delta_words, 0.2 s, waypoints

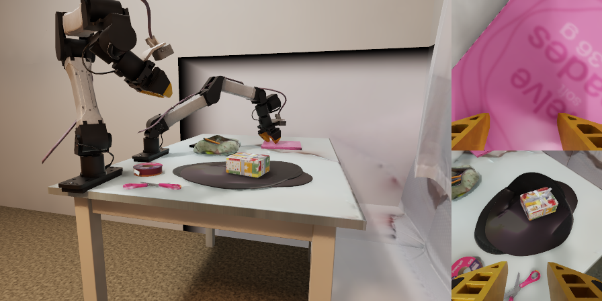R -156 -9 761, 65 59 48, 59 1 -81, 34. L 230 217 1456, 34 92 19, 48 0 -88, 59. Camera 243, 0 18 98, 100 0 0

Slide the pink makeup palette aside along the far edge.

R right 0 tipaway 0 open 1 L left 5 down 15 near 2 tipnear 1 tipleft 2 open 1
